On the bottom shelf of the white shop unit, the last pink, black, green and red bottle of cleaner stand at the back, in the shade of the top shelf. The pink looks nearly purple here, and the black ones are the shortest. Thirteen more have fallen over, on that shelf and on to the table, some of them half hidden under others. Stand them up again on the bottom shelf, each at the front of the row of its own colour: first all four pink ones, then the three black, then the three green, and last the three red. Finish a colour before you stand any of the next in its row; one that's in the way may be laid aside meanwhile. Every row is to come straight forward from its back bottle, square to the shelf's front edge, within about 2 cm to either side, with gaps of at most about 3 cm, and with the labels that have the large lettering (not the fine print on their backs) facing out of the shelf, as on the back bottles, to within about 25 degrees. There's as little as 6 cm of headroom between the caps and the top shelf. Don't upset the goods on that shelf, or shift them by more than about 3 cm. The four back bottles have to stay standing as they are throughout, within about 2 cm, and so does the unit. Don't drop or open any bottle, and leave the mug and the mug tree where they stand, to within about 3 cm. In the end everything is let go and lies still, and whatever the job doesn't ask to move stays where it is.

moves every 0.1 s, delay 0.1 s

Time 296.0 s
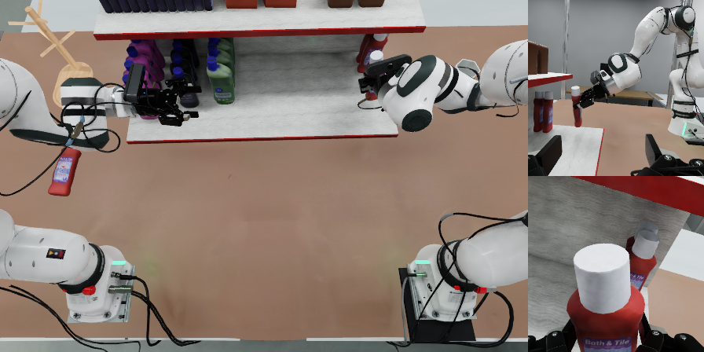C569 R594719429500551586597479513065e627602307 L454690376600499502502485401088e375598297

R527509540503512524490 L451504471481496505500
R516508544502508518490 L451504470481496506500
R506508547502505512490e516521537 L452505470481496507500
R498505536501502507490e518517529 L452506471481496508500
R496502524501501505490 L452508472482495509500
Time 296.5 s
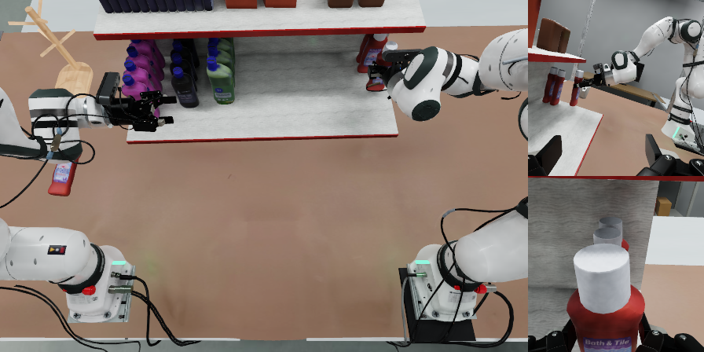C569 R601722441499549587600496504065e628606316 L438692372600505508509467406088e371595289

R500499513 L452510473482495510500
R501495506 L453511474483494510500
R499492503e515499500 L454512474483494511500
R499491502e517499499 L454513474483493511500
R502493501 L454513474484493512500
